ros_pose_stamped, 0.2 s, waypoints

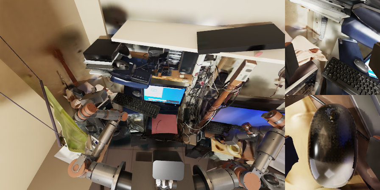R 370 -665 -3, 21 27 -94, 78 -63 -1, 68. L 473 419 544, 94 1 -35, 11 -96 25, 72. Camera -86 77 1183, 63 4 -77, 5 -100 -2
right_pose: {position: {x: 0.3699, y: -0.6654, z: -0.0034}, orientation: {x: -0.889, y: -0.424, z: -0.153, w: 0.077}}
right_gripper: {position: 0.0683}
left_pose: {position: {x: 0.4730, y: 0.4193, z: 0.5435}, orientation: {x: 0.814, y: 0.115, z: 0.564, w: 0.073}}
left_gripper: {position: 0.0719}

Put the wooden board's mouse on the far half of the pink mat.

right_pose: {position: {x: 0.3702, y: -0.6652, z: -0.0082}, orientation: {x: -0.889, y: -0.425, z: -0.151, w: 0.077}}
right_gripper: {position: 0.0669}
left_pose: {position: {x: 0.4730, y: 0.4192, z: 0.5435}, orientation: {x: 0.814, y: 0.115, z: 0.564, w: 0.073}}
left_gripper: {position: 0.0712}
